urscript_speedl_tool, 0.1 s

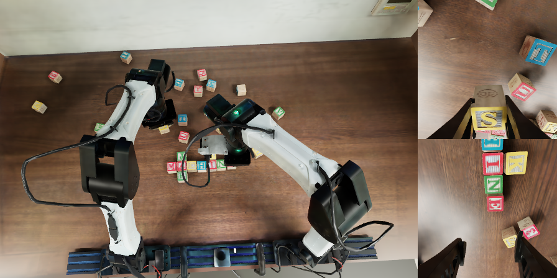R 68 776 249, 3 100 -2, -2 2 100, 53. L -153 817 364, -1 100 -3, 95 1 30, 30. Camera 908, -1 93 36, 100 1 0

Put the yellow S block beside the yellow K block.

speedl(in_tool([-0.143, -0.003, -0.005, 0.00, 0.01, 0.06]), a=5) # right
rq_move(119) # right
speedl(in_tool([-0.045, 0.080, -0.005, 0.00, -0.02, 0.13]), a=5) # left
rq_move(219) # left
